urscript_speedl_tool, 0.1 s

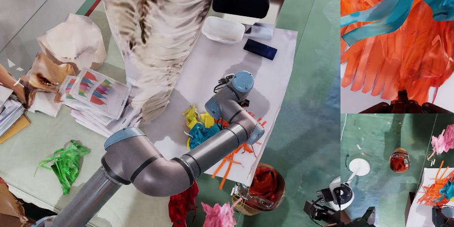R 406 830 171, 17 87 47, -95 1 31, 88. L 274 1232 704, 6 97 24, -97 0 25, 0. Camera 1255, 0 88 47, 100 0 0

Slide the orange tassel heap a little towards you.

speedl(in_tool([0.000, 0.000, 0.000, 0.00, 0.00, 0.00]), a=5) # right
rq_move(0) # right
speedl(in_tool([0.010, -0.006, -0.003, 0.00, -0.02, -0.04]), a=5) # left
rq_move(255) # left
